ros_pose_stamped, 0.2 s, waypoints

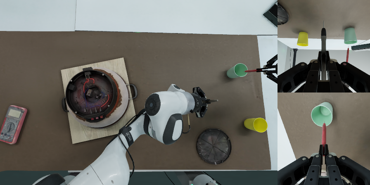R 644 -562 220, 17 34 -92, -97 -9 -21, 7. L 500 -316 200, 7 -80 -60, 100 8 0, 11. Camera 458 10 879, 12 -2 -99, 0 -100 2
right_pose: {position: {x: 0.6436, y: -0.5617, z: 0.2200}, orientation: {x: -0.735, y: 0.649, z: 0.050, w: 0.190}}
right_gripper: {position: 0.0067}
left_pose: {position: {x: 0.4997, y: -0.3160, z: 0.2004}, orientation: {x: 0.606, y: 0.657, z: -0.303, w: 0.330}}
left_gripper: {position: 0.0107}

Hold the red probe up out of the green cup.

right_pose: {position: {x: 0.6509, y: -0.5719, z: 0.1926}, orientation: {x: -0.735, y: 0.649, z: 0.050, w: 0.189}}
right_gripper: {position: 0.0000}
left_gripper: {position: 0.0000}
